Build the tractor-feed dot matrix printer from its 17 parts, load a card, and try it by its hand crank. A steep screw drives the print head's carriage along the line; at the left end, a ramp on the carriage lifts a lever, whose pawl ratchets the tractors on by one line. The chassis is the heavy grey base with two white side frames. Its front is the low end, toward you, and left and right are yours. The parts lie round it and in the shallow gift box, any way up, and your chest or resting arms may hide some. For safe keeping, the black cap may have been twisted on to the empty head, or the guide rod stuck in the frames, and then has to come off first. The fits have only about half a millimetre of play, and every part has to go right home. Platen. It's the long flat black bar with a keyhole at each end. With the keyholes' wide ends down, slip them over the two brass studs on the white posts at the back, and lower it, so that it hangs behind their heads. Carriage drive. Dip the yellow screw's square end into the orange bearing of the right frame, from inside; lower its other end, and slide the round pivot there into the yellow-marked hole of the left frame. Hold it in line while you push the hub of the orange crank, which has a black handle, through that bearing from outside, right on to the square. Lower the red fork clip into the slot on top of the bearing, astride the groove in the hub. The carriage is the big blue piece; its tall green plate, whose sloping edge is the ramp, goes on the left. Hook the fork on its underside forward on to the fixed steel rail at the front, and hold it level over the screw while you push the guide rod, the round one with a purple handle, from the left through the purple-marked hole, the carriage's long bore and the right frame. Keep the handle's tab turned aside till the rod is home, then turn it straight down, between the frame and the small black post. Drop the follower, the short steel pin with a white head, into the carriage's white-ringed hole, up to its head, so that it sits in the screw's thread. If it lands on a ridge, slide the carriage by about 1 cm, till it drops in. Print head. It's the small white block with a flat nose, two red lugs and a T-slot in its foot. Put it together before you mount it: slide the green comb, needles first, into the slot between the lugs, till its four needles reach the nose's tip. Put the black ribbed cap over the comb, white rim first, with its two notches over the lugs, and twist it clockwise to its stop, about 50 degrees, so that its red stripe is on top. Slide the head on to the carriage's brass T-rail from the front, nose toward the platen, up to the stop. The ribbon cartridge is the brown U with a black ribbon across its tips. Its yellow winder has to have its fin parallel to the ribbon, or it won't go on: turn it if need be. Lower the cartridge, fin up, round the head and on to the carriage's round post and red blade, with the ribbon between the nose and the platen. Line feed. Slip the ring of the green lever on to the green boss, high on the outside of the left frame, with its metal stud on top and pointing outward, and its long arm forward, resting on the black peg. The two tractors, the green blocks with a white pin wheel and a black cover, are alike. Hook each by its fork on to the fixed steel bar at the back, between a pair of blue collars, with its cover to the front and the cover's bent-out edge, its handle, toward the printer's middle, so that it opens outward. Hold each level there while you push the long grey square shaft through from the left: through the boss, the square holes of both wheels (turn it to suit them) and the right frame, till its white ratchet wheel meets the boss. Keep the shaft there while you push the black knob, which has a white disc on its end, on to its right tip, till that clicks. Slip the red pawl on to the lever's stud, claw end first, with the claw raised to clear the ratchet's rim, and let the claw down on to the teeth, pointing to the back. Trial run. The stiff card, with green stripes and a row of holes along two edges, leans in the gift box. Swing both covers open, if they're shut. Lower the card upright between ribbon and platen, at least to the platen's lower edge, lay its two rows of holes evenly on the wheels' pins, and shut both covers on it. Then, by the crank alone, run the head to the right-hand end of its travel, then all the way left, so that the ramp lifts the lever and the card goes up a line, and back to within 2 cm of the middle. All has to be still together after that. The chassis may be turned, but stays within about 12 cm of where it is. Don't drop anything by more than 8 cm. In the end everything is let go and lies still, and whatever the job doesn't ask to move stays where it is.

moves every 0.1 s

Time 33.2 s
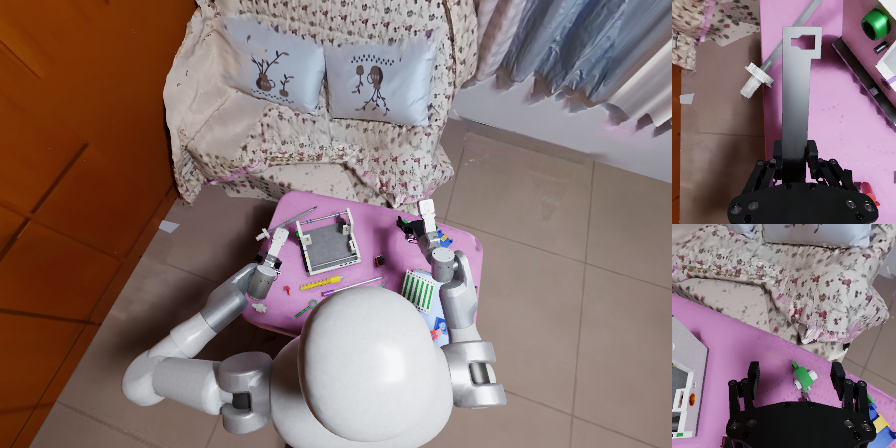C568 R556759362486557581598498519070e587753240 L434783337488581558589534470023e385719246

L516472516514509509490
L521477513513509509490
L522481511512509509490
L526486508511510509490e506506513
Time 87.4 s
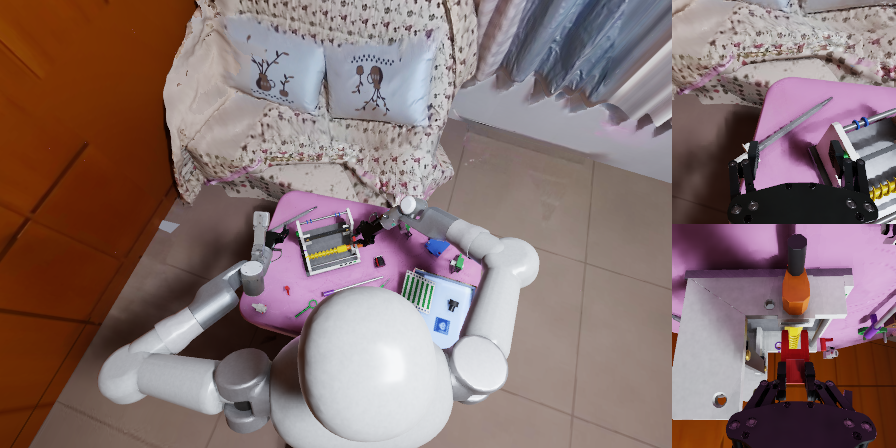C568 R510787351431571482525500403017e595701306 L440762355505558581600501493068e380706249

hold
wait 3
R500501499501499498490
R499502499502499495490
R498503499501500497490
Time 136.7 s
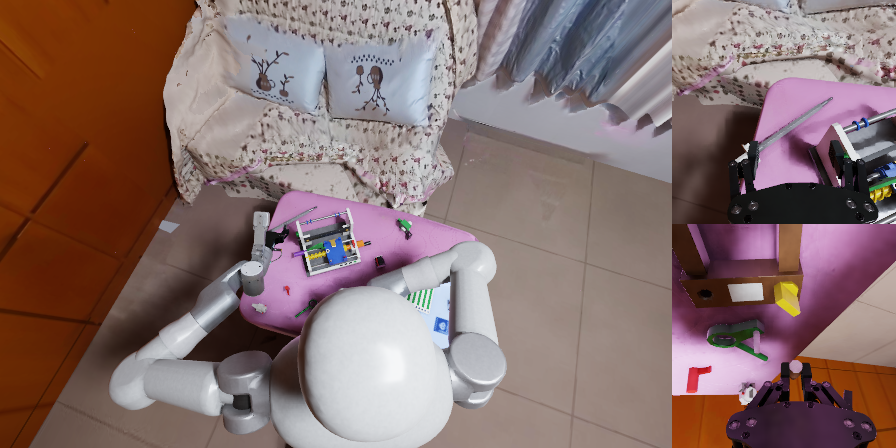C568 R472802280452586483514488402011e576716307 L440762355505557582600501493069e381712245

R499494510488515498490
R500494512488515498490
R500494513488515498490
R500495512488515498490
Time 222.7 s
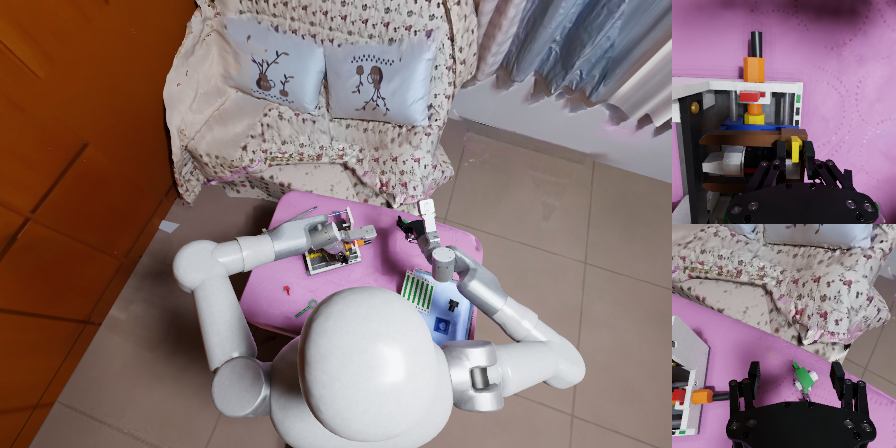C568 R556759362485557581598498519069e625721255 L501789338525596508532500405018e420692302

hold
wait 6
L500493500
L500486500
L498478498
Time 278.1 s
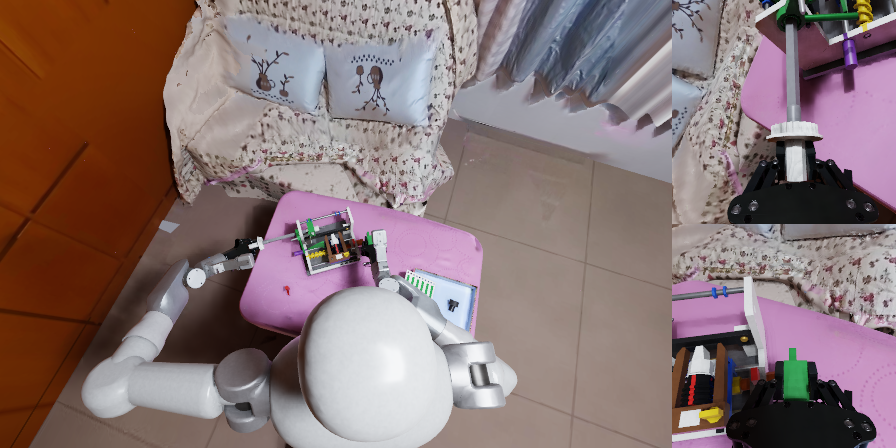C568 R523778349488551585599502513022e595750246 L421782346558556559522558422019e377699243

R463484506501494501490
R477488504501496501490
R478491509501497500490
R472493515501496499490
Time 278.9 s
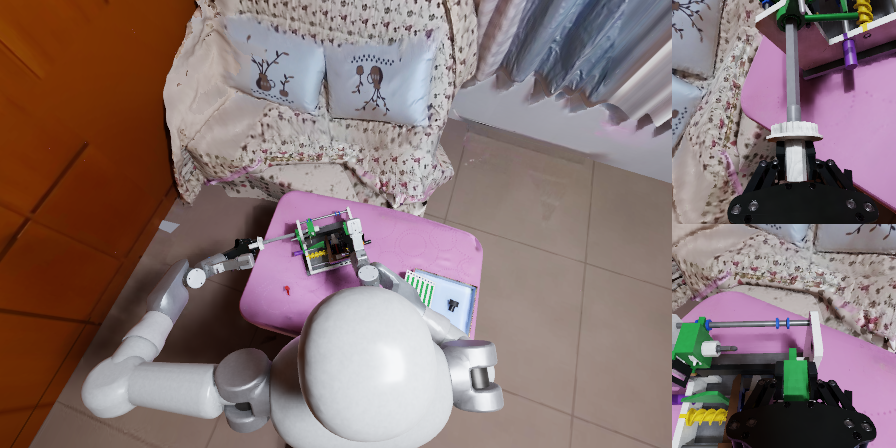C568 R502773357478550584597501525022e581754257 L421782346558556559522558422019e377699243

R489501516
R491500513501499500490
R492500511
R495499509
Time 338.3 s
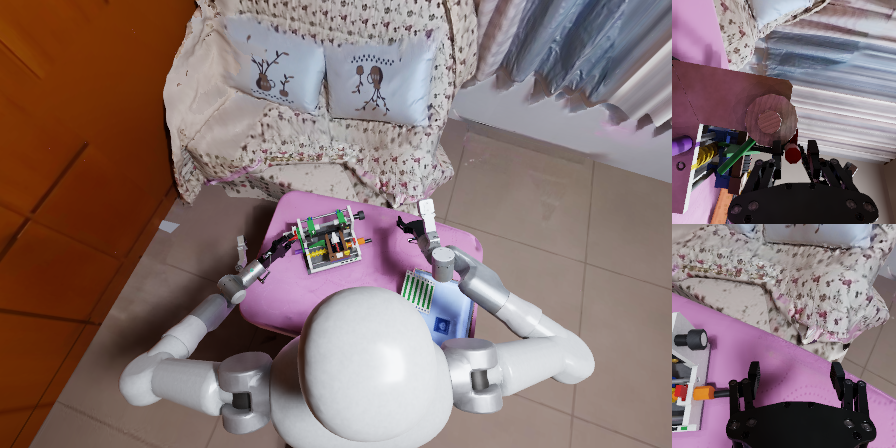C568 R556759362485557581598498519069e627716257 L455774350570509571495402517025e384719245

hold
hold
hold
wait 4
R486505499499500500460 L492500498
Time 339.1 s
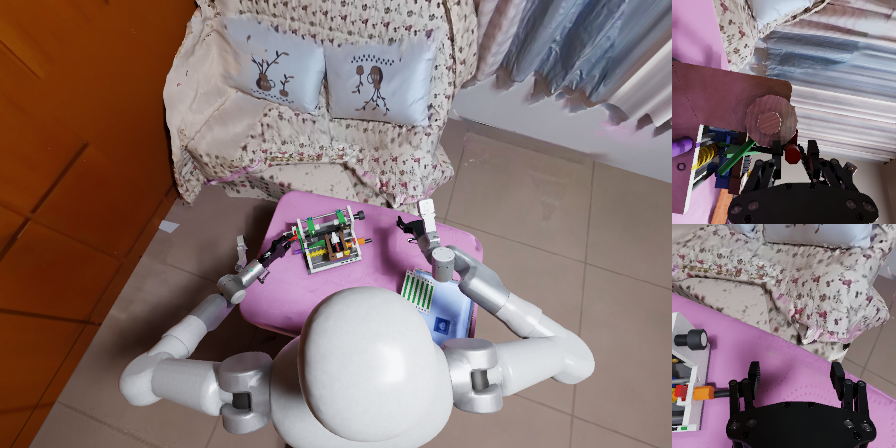C568 R556759362486557581598498519063e626717258 L454774350570508571495402517026e384719245

R472510497498499501460 L485500496
R472509497498498502460 L485502496
R473508497498498501462 L484502496500499502500
R470509497498498500474 L482501494500500503500e498499488
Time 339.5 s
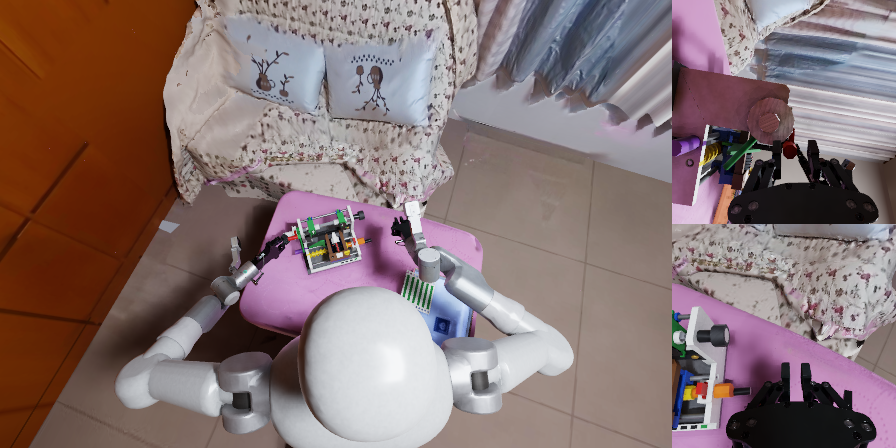C568 R544763361483559579598499521005e620725262 L448774348570509571496401516026e383717244

R463511495498498500490 L478502494501501504500e498499487
R476507497 L484503495
R475506496498498501500 L493502498501500505540
R472508496 L498500500502502509540
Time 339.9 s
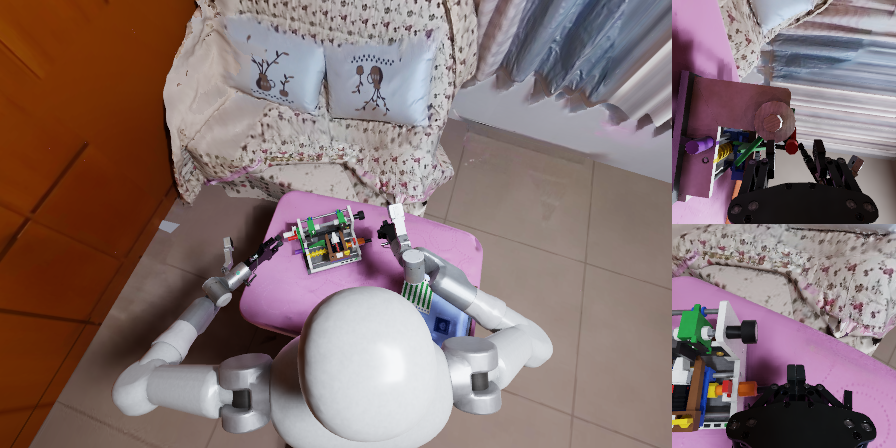C568 R533766359482561577597500523000e612733266 L444775347570512570503401514047e383717241

R464510495498498500500e470524508 L499499501503502511532
R475507496e478517505 L498497503502501508513
R475506495498499500500 L499496502502502508500e499499495
R471508494497500499500 L499496503503502510500e499498494
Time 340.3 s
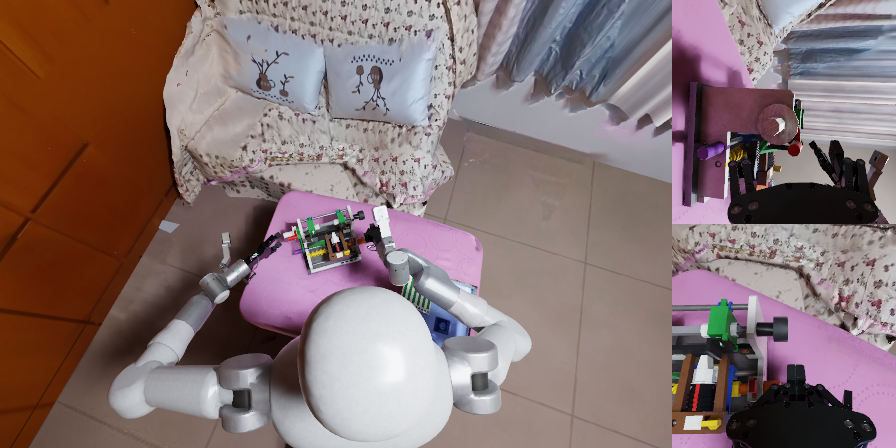C568 R522770358481563575597500525000e603740268 L443774348570519569517402510069e382715240

R462508493497499500500 L499497502502501510500
R475505496 L500499500501501507500
R476505496498499500500 L499496502502501508500
R471507496497499499500 L499496503502501511500
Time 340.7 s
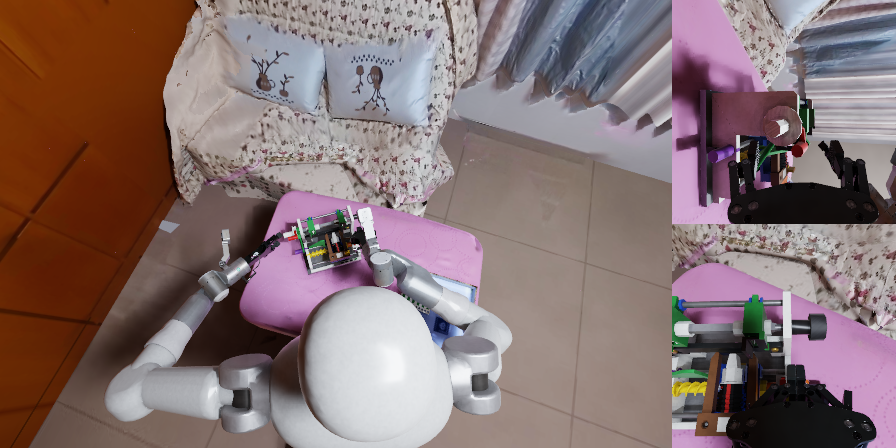C568 R511772356481566573597501525000e593744271 L443774348568527568529405508069e381713239

R462508493497498499500e460517501 L499494504503501512500
R475505496e470514496 L500495503502501507500
R475507497497500500500 L500494503502501508500
R472510500496500499500 L499495503502501513500
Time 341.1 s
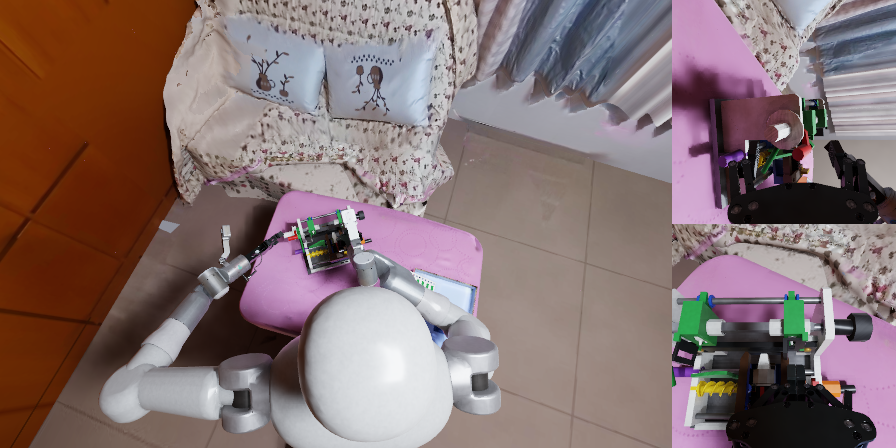C568 R501775355481568570596500526000e582749272 L443773349565533568541409505069e380710239

R469508499497499499500 L499493503502501512500
R485510506e479505499 L499492504503501513500
R497513513e489503498 L499492505504501517500
R505512510 L500490505504501518500
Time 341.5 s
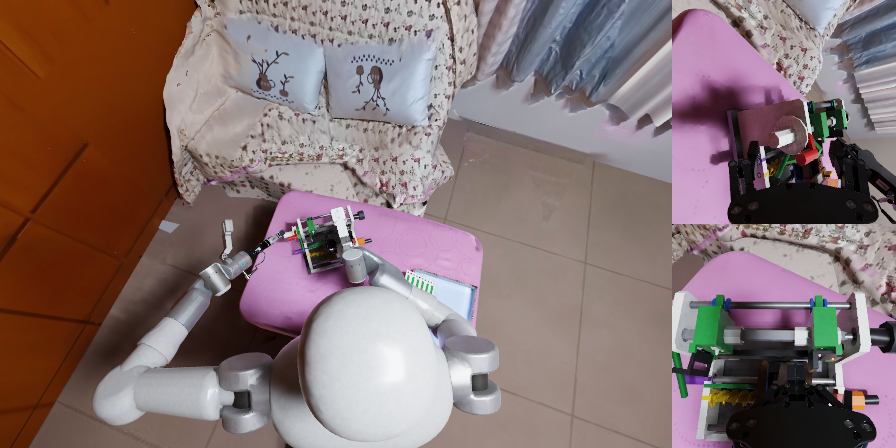C568 R494779357480570568596500528000e574750273 L442771351556545569562422501069e379706239

R508505506 L500489504504501518500
R511500502 L500489504504501518500
R511499498 L500490504504500518500
R515500496e507504488 L501490504505500518500
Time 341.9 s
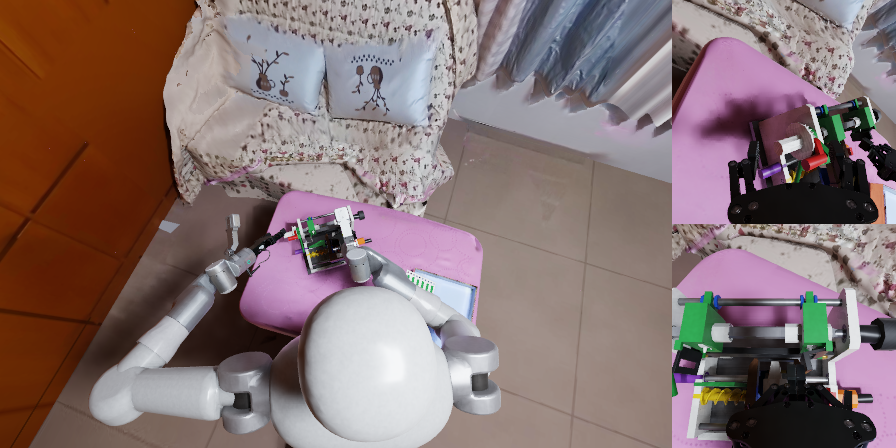C568 R497780357480570568596500528000e576750272 L441769352543555572581442497069e378704239

R519500497e508504486 L501490504505500518500
R520501502 L501491504504500518500
R518501506 L503491503504501517500
R515497504 L504491502505501517500e504512504
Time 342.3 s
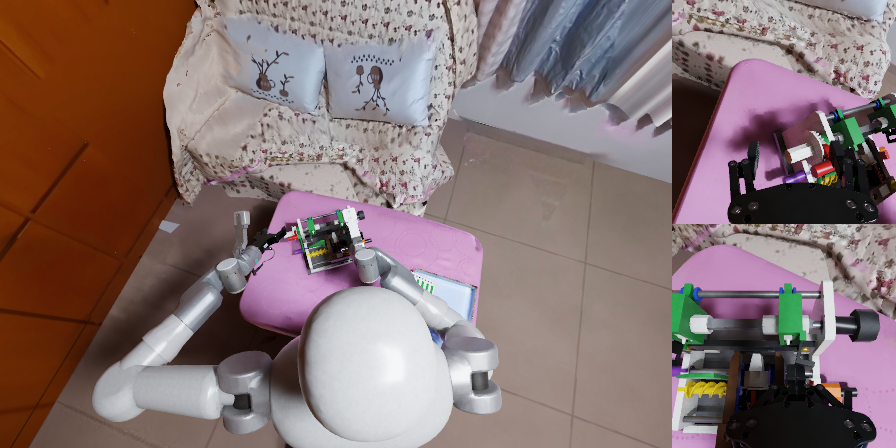C568 R503780357480570568596500528000e580751268 L440765354527560576594466493069e379705241

R512494499 L503492502505500517500e504514505
R507491495 L504496500503500512500
R504490494 L504497500502500508500
R502490495 L502497501502500506500
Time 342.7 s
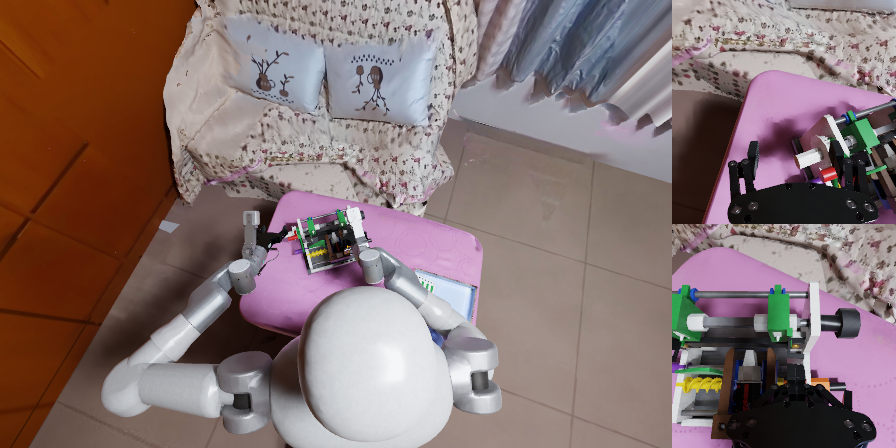C568 R506776355481570569596500527000e581751267 L440764354516559579598483493069e380709242

R501492496 L502498500501500505500
R501493497 L501498500501500504500
R501493497e495503496 L502497500501500504500
R501494497e495503495 L501498500501500504500
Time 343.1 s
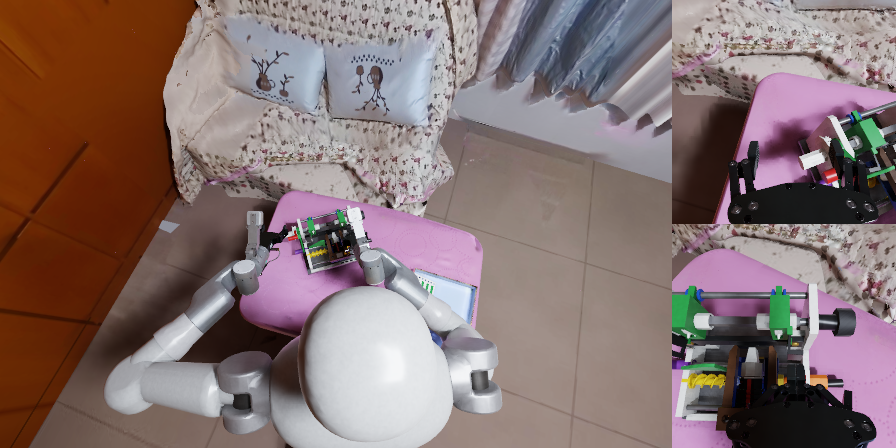C568 R506774354481570568596500527000e581751266 L440763354512559580599489493069e380710243

R501497498 L502497501502500507500
L500496501503500512500
L503497500502501507500
L504498499
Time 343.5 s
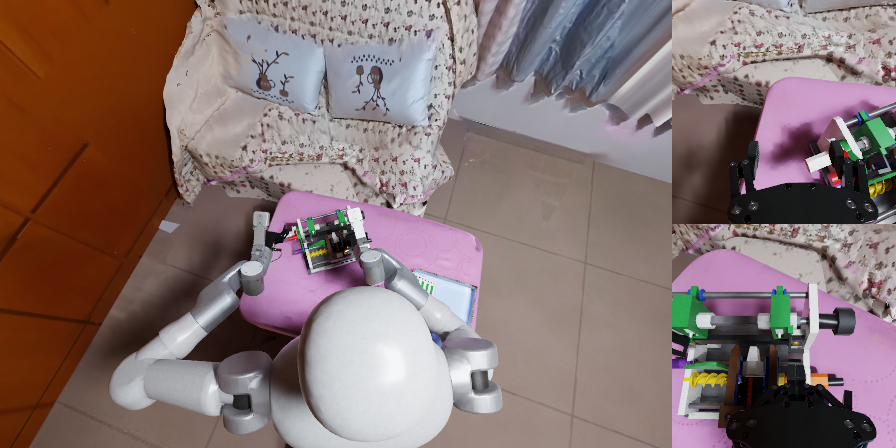C568 R506773354480570568596500527000e580752265 L440762355505558582600501493069e381713245

hold
hold
hold
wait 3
R511497503501501500540 L509507492498501497460
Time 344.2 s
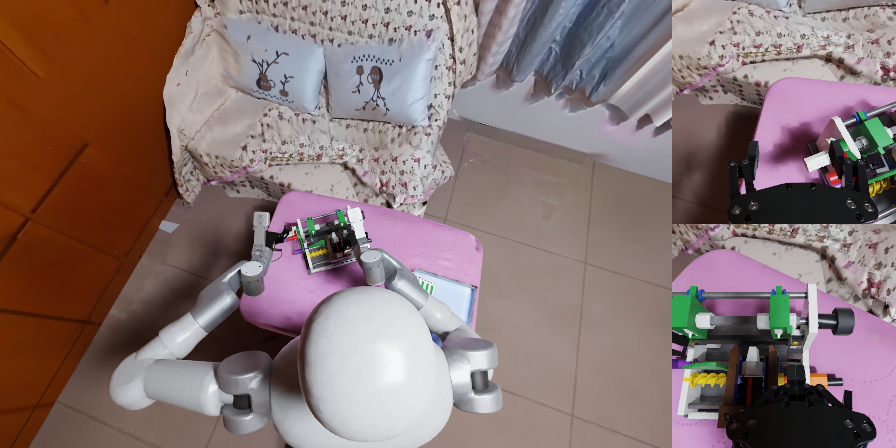C568 R507773354481570569596500527004e581752265 L441762354506558581600500492063e381712245

R521495507503501500540 L517514484495503493460
R528495509504501500540 L523520478493504491460
R531494509504501500540 L523520478493504491472
R532494509503501500528 L525521477493504491484
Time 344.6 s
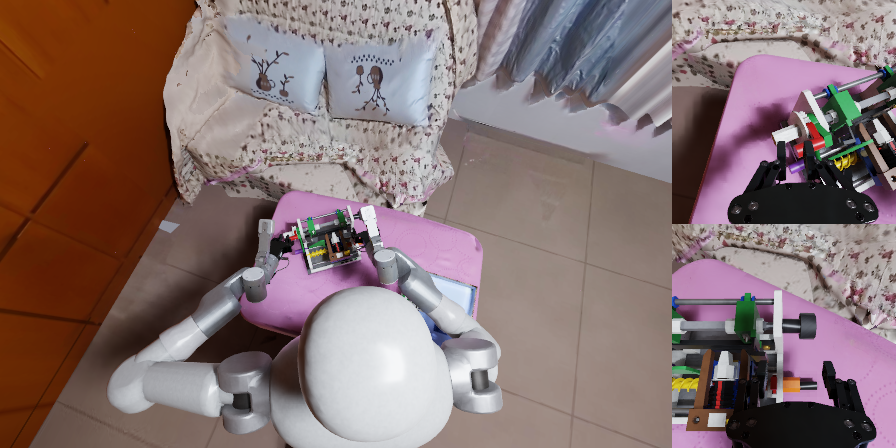C568 R517770357481567572597499526060e590749264 L450768346518563575598487488014e381712243

R521496506502501500515 L515514485496502495493
R521495505502501501500 L517514486495503494500
R525493505503501501500 L524517484494504492500
R533492508504502500500 L527521482493504491500
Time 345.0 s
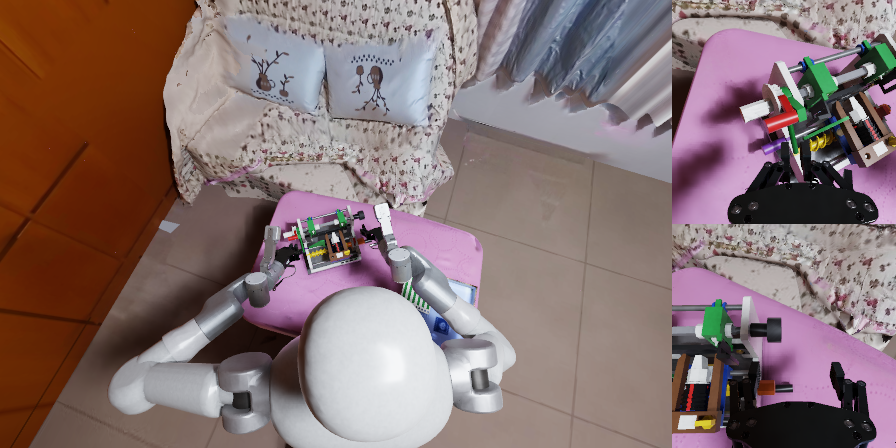C568 R526768359482564575597498525069e597746262 L457773341526566571596479485011e382714243

R521496504 L518515488495502494500
R522495504 L519513489496502494500
R526492504502501501500 L526516487495504491500
R533489506504502500500 L531520484493505490500
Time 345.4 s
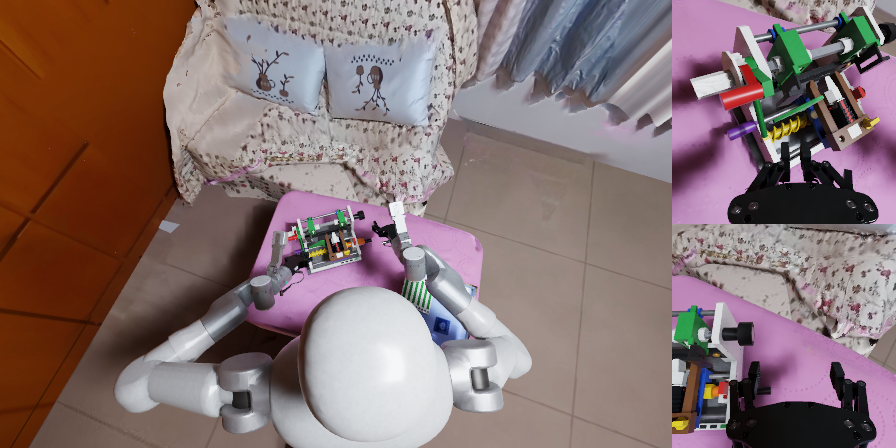C568 R536765361483562577597498523069e605742259 L466779336537567564593467482011e383717243

R521495503 L519514490496502494500
R521494502501501500500 L521512490496502493500
R525491502502502501500 L527515488495504491500
R532489503503502501500 L532517486494504490500e512520499
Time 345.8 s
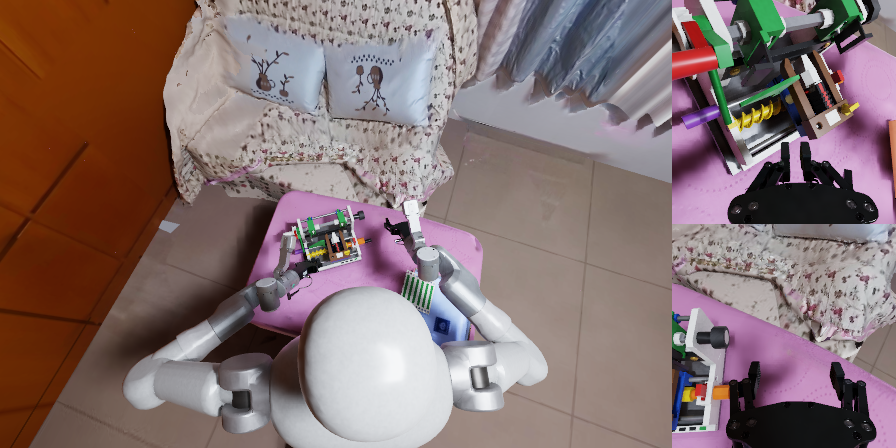C568 R546762362484559579598498521069e612736255 L476784331547567558587456480011e385721244

R520495501 L521512490496502494500e509516498
R516496501501501500500 L522511490496502494500
R513496500 L528512489495504492500
R516494501501501500500 L534514486494504490500
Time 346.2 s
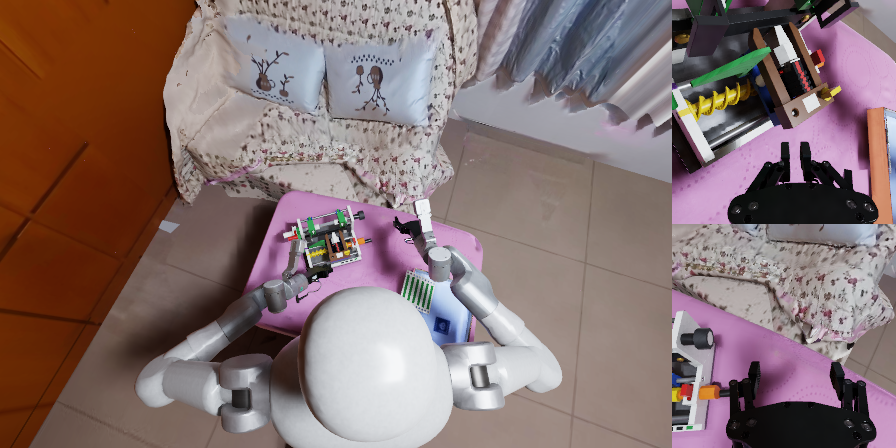C568 R554760362485557580598498520069e618731251 L488789326557564551580444480011e390728244

R511496501 L522510491496502493500
R504499500 L523508491496503493500
L530508490496503492500
L536509489495504491500
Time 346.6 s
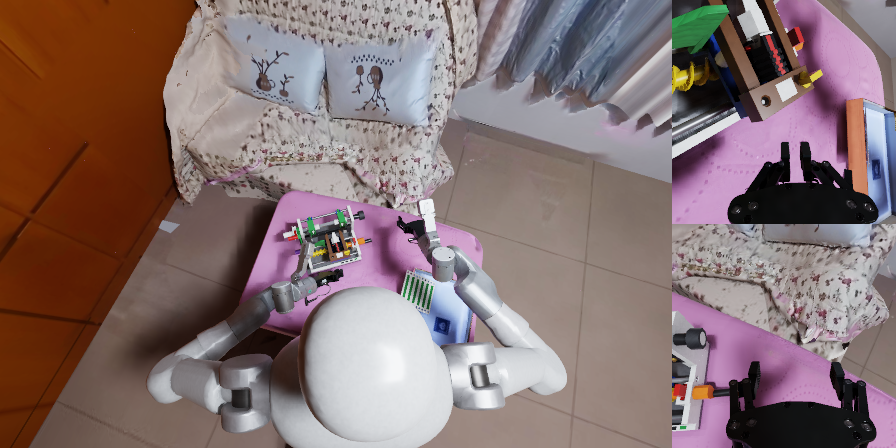C568 R556759362485557581598498519069e619730250 L498792322566560544573435480011e394733245

L525506492497502494500
L524505493497502494500e514515499
L531505492496503492500
L537505490495503490500
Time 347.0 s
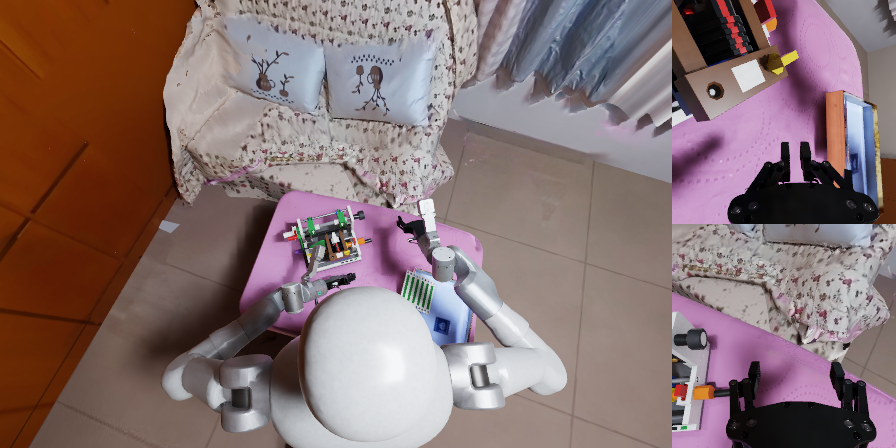C568 R556759362485557581598498519069e619730250 L510794319574555539565427481011e400739246

L524504493497502494500
L524504492497502494500
L531503491496503492500
L538503489495504491500
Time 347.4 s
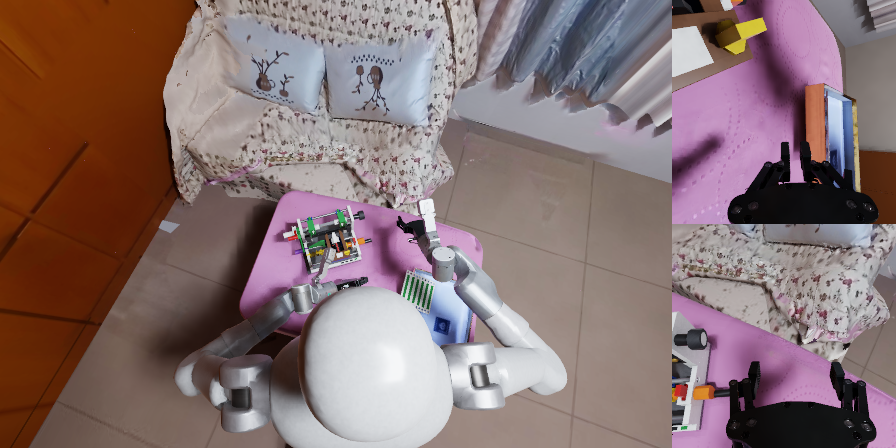C568 R556759362485557581598498520069e619730250 L521795316581549533556419482011e406744247

L525502493497502494500
L524501494498502495500
L527502493497502494500
L529501491497502493500e521512499
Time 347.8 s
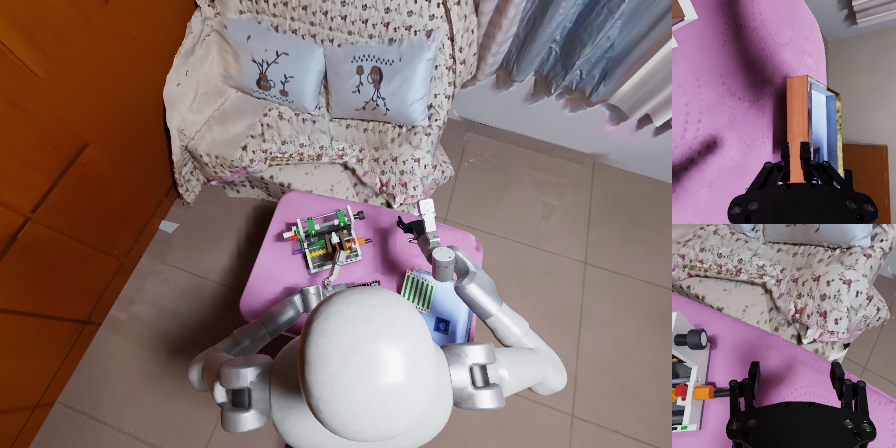C568 R556759362485557581598498520069e619730250 L530796313585544529550415484011e412748249

L523500494497502495500e518510498
L516501495497501496500
L513500497498501497500
L511502496499501498500
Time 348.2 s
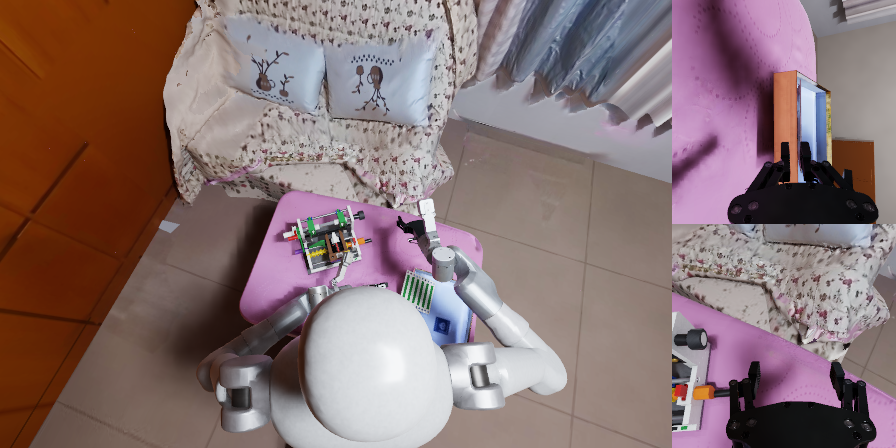C568 R556759362485557581598498520069e619730250 L538796311588540526544412486011e417751249

L511501496499501497500
L509500497
L508501498499500498500
L508501497
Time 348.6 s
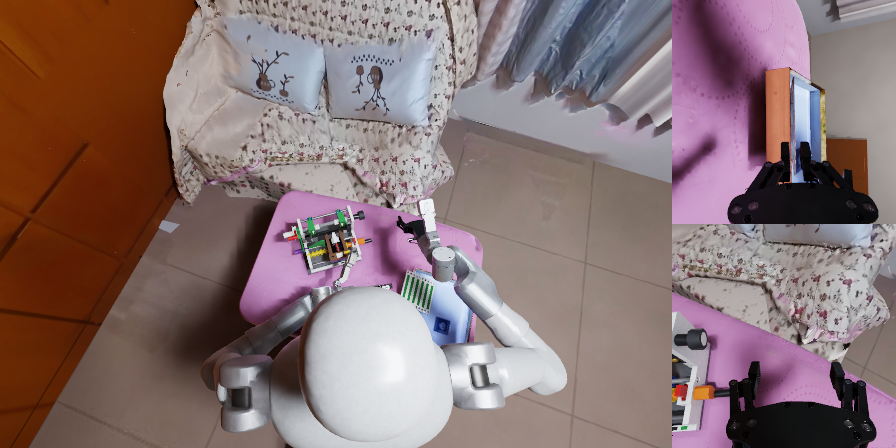C568 R556759362485557581598498520069e619730250 L541795310589538525542410486011e420752249

L507501497499501499500
L507501497499501498500
L504501498
hold
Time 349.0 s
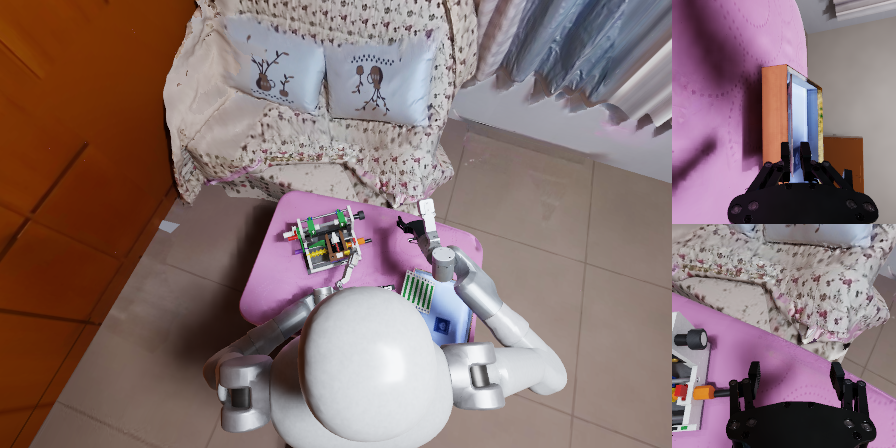C568 R556759362485557581598498520069e619730250 L543796309590536524540409487011e421752249

hold
hold
L507502501
L513505502
L519506503499500500500
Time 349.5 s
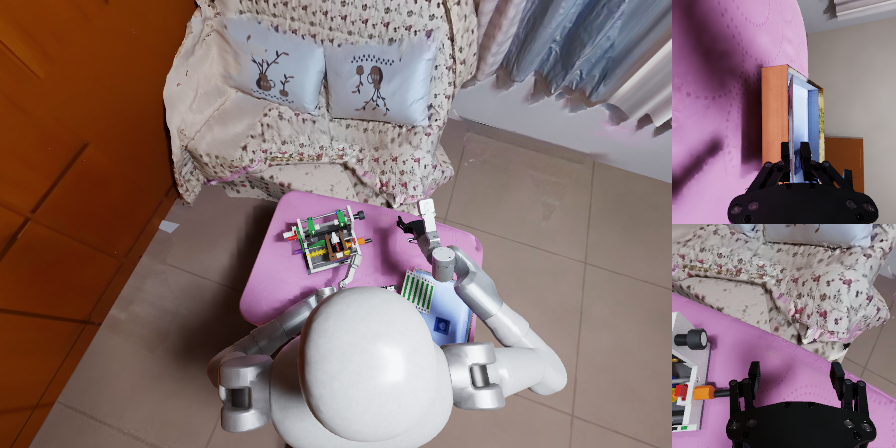C568 R556759362485557581598498520069e619730250 L546797310590536524540409487011e424753250

L519507504
L516505503
L513504503
L511503503
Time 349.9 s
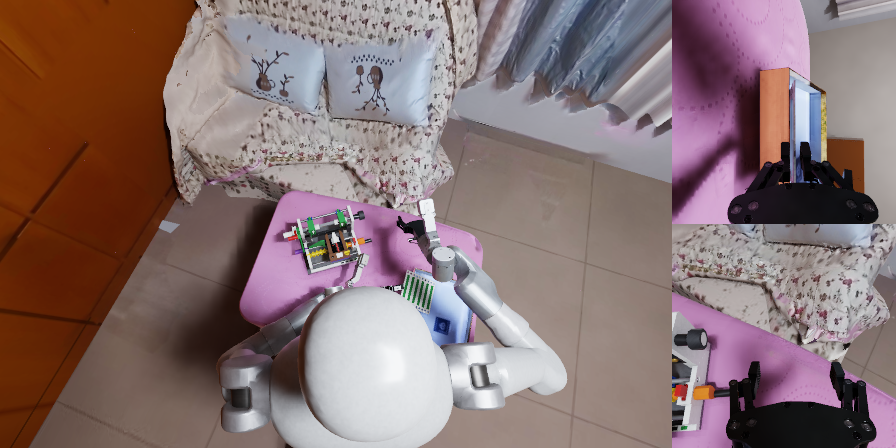C568 R556759362485557581598498520069e619730250 L552800310590537523540409488011e429754252

L510503503
L508503502
L506502502
L506501502
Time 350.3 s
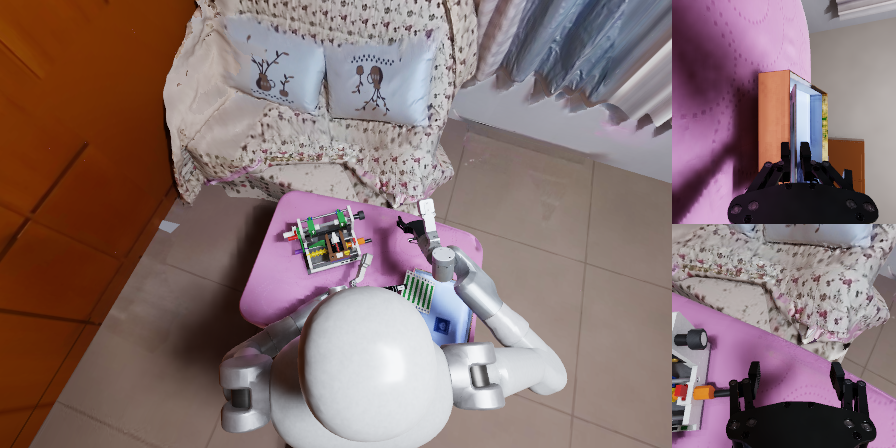C568 R556759362485557581598498520069e619730250 L555801311590537523540409488011e432755253

L507501502
L507502502
L504501501
hold
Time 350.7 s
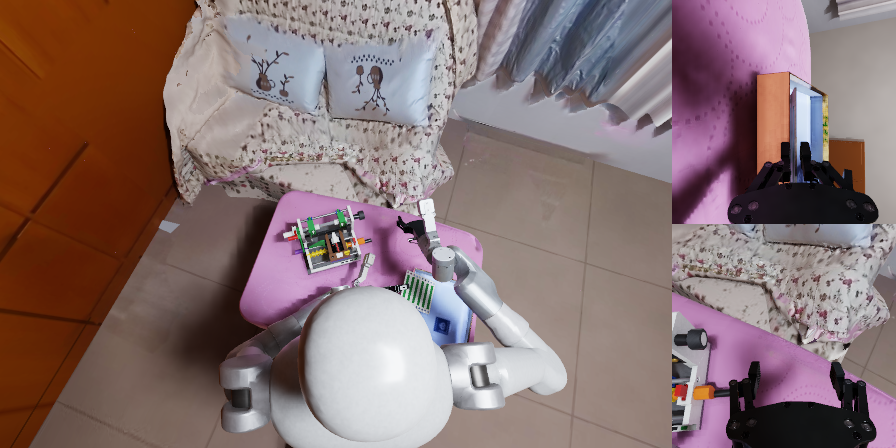C568 R556759362485557581598498520069e619730250 L557802311590537523540409488011e434755253

hold
L501500501500500500489
L501500501500500500489
hold
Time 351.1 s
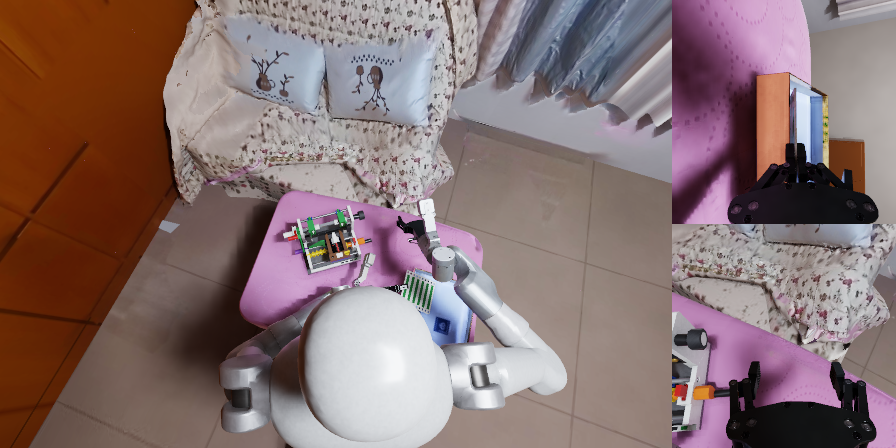C568 R556759362485557581598498520069e619730250 L557802311590537523540409488002e434755254

hold
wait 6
L500491500
L500482500
L499471501
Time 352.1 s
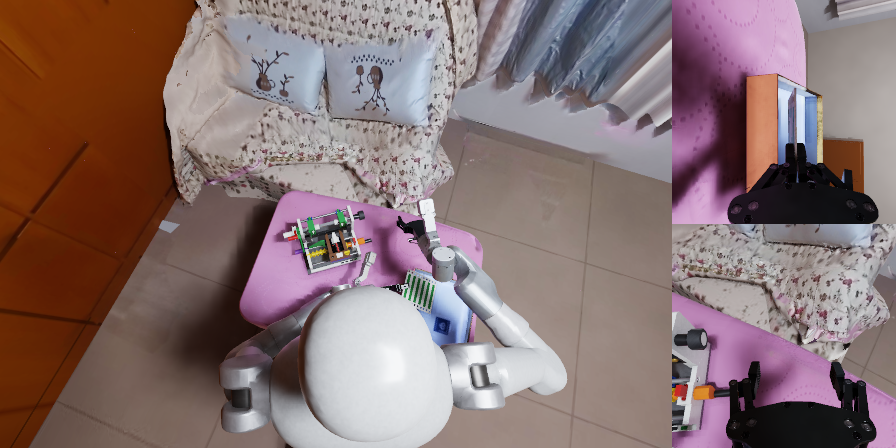C568 R556759362485557581598498520069e619730250 L558797312590537523540409488002e433755254

L497465501501500501499
L492466505505503502499
L487470509508506503499
L479476517511508506499
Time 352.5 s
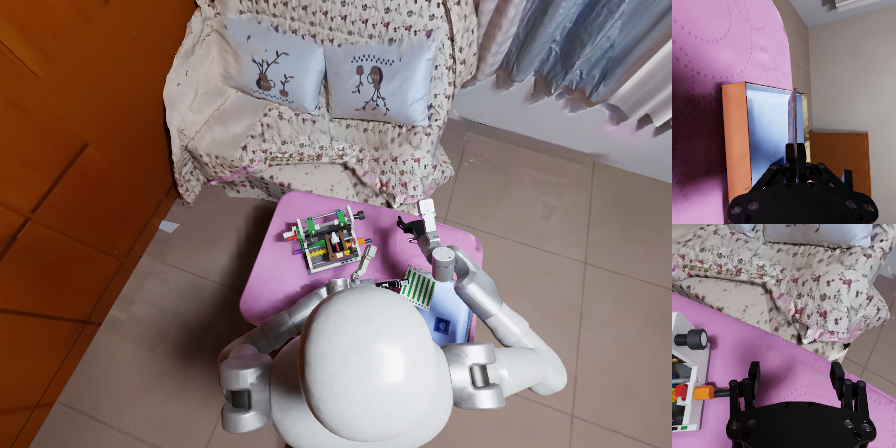C568 R556759362485557581598498520069e619730250 L554785313590539520543412478002e429753257

L476478520513510507499
L473480522514510508499
L473480521514510508499e483485519
L473481520514510508499e484485518
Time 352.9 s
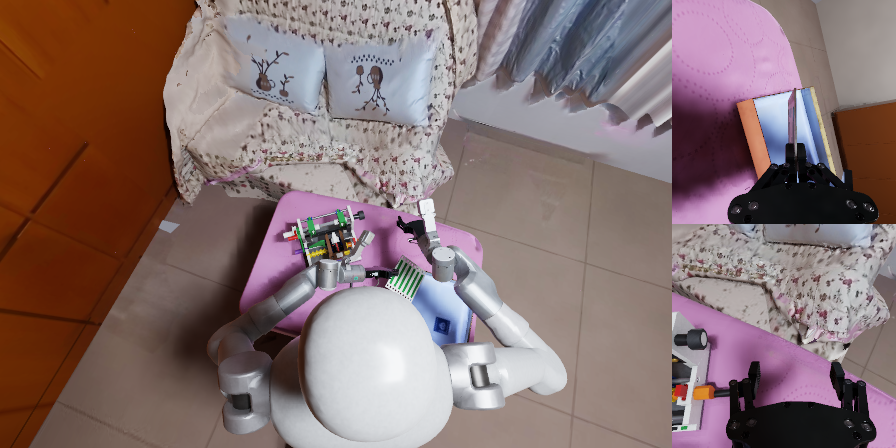C568 R556759362485557581598498520069e619730250 L544778320588545514547423456002e422747265

L473481520513509509499
L472482519514509510499
L472480519514509509499
L471481517513509510499
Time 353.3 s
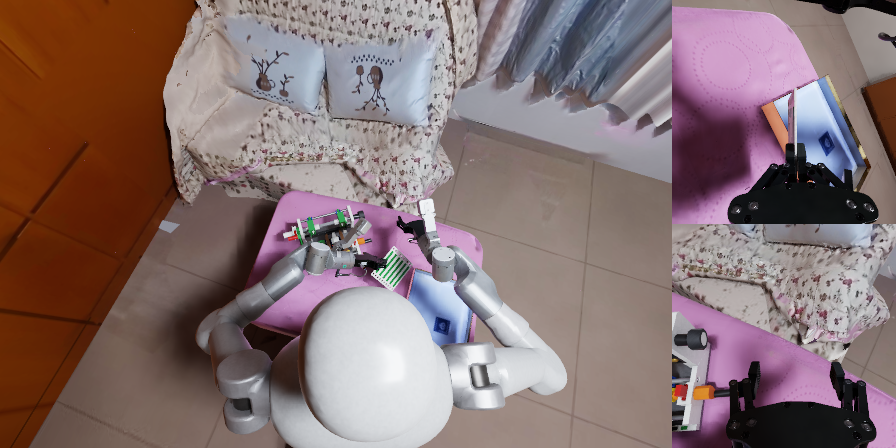C568 R556759362485557581598498520069e619730250 L534771327583554511548440436002e415739273

L471481517513509511499
L472480517513509511499
L472479516513509511499
L472478515513509511499
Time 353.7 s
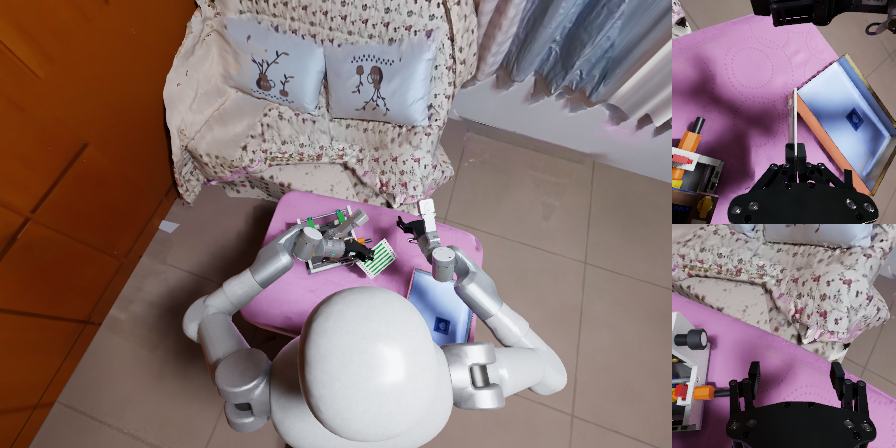C568 R556759362485557581598498520069e619730250 L523763333576564511546460421002e409728280

L471478515513508511499
L471478515513508512499e481459514
L471478514513507512499e482456513
L469476515514507513499
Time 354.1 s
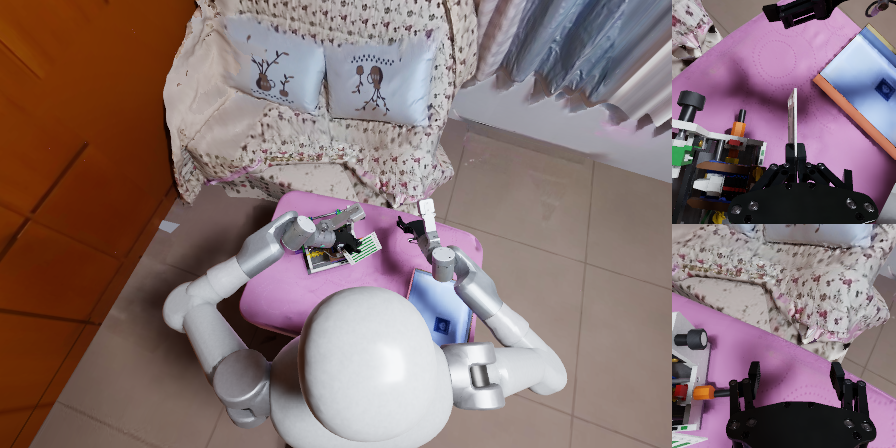C568 R556759362485557581598498520069e619730250 L511755338566574516541482410002e403713285

L470477514513507513499
L470477514513506513499
L470478515513506513499
L474483514511505511499e490462500
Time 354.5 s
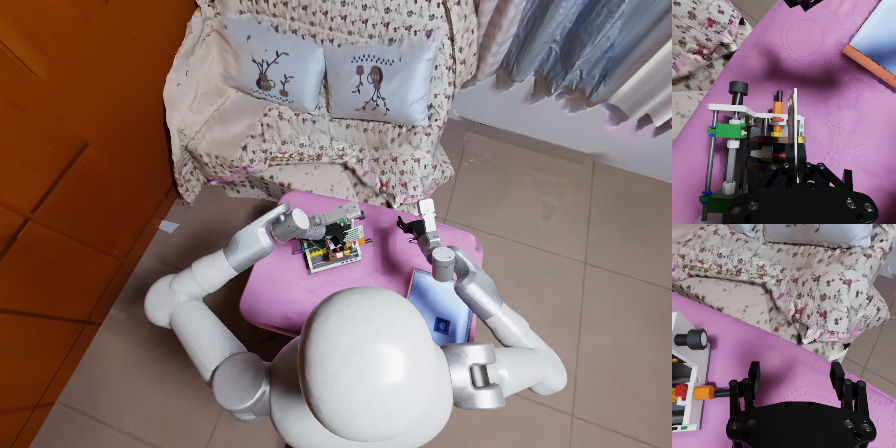C568 R556759362485557581598498520069e619730250 L500748344554581524533505406002e399700286

L479488512508503508499e492468499
L482491509506502507499
L486492508505501506499
L492495505503501503499
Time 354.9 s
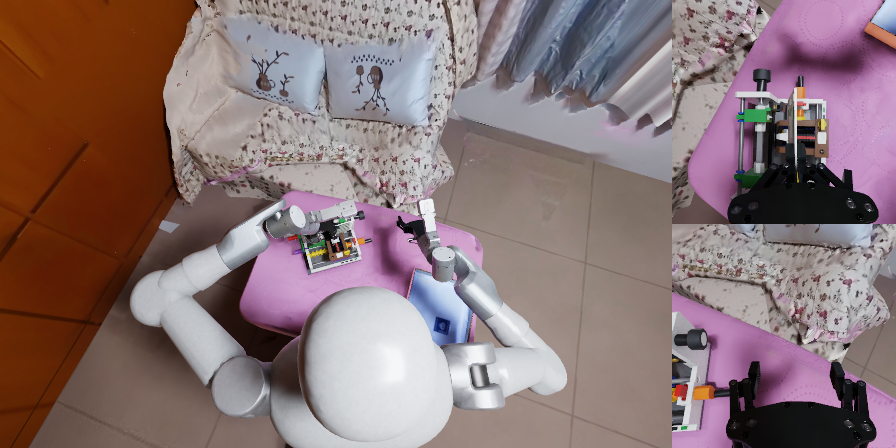C568 R556759362485557581598498520069e619730250 L494745347547583529530515406002e397692286

L494497503503501502499
L493498504503500503499e498486499
L493498504502501503499e498484499
L492496505503501503499
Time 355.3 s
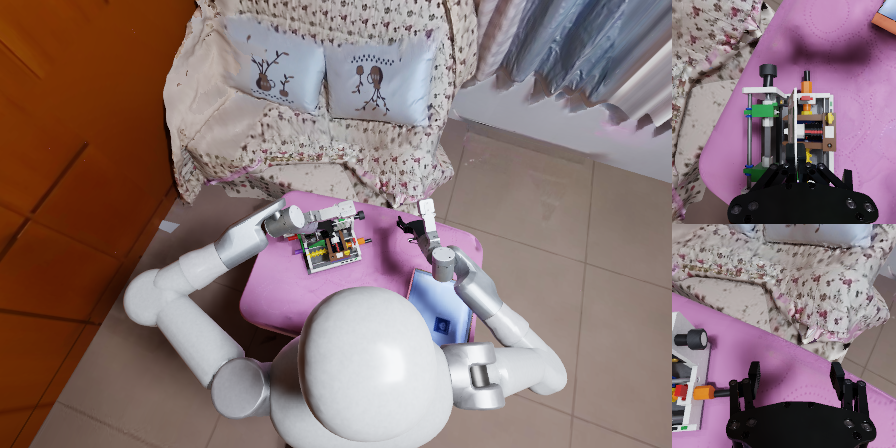C568 R556759362485557581598498520069e619730250 L491744349545584531528520406002e396688286

L493497505502500502499
L494498504502500502499
L496499503
L498499501e499491499
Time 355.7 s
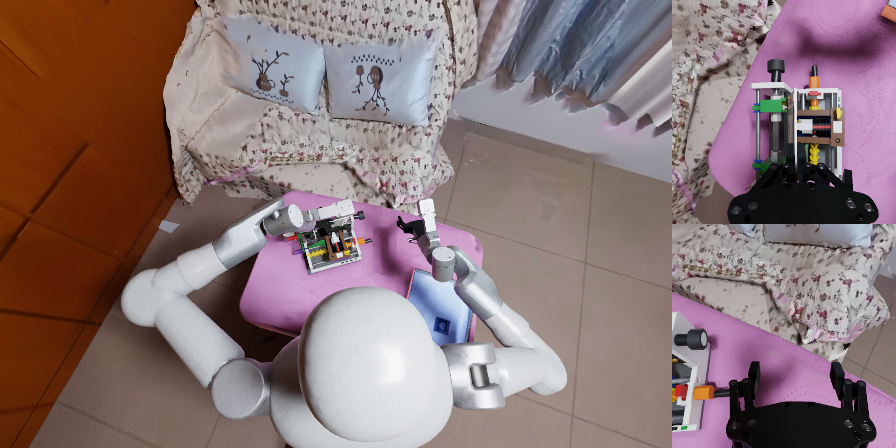C568 R556759362485557581598498520069e619730250 L490743350543584533527523406002e396686286

Le499492499
L498499501
hold
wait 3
L499506501
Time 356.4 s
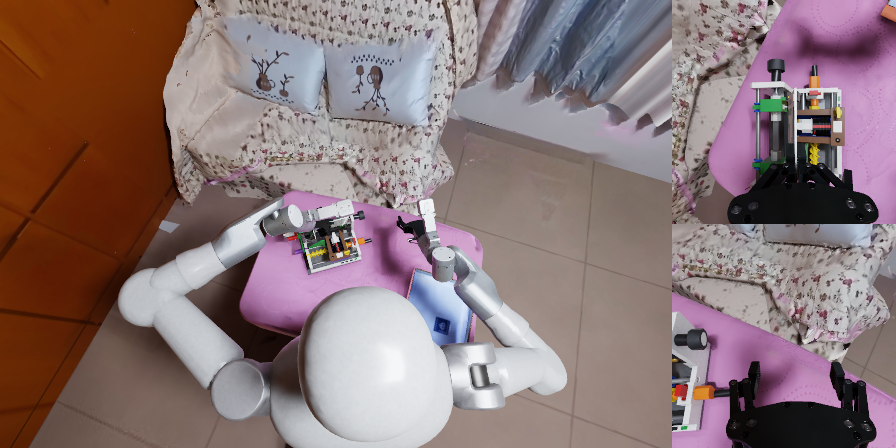C568 R556759362485557581598498520069e619730250 L489743351543584533527523407002e396685285

L499513503
L498519503
L498520503498500500499
L499513501
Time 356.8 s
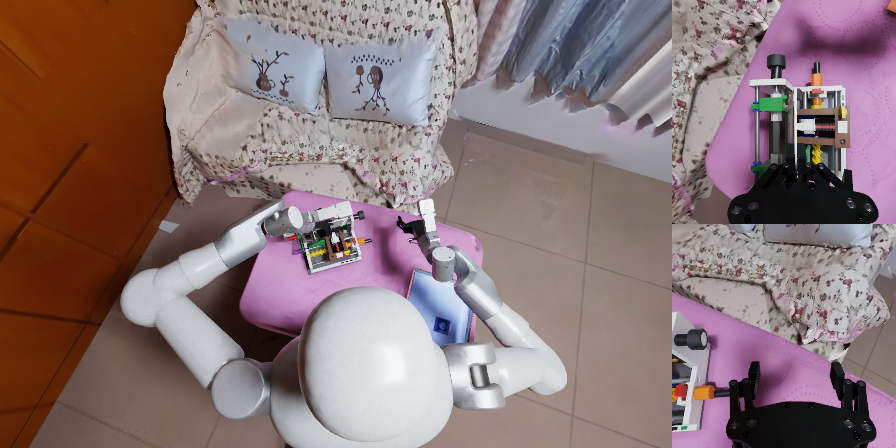C568 R556759362485557581598498520069e619730250 L489749352543584533527523406002e396687286

L499511501
L500511502
L499513501
L500509501
